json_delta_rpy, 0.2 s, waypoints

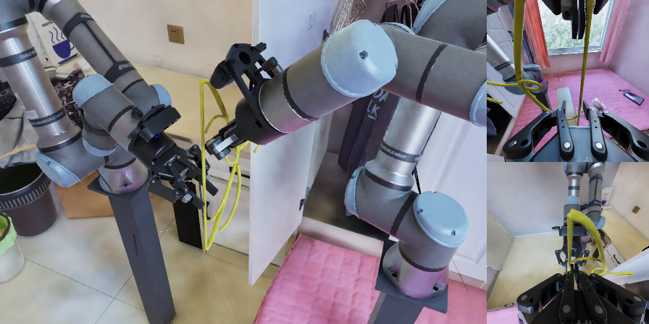R -238 -22 574, 12 70 -71, 99 -17 0, 5. L -232 3 439, -15 -87 -47, -98 17 -1, 41. Camera -686 -273 974, 70 30 -65, 40 -92 0

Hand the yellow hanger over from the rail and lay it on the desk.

{"right": {"position": {"x": 0.5, "y": 0.2, "z": -0.8}, "rotation": {"roll": -0.2, "pitch": 0.0, "yaw": -0.1}, "grip": 0.00}, "left": {"position": {"x": -1.6, "y": -8.4, "z": -3.3}, "rotation": {"roll": -0.2, "pitch": -0.6, "yaw": 0.7}}}
